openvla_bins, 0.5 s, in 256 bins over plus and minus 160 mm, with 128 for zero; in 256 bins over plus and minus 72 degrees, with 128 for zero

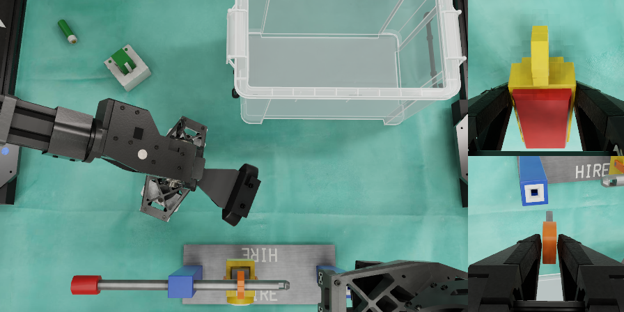R 145 142 429, -11 19 98, -99 -7 -10, 9. L -104 26 659, -18 10 98, -38 91 -16, 44. Camera 687, -1 -19 -98

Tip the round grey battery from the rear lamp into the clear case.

116 66 102 116 75 161 0 156 128 77 110 191 99 126
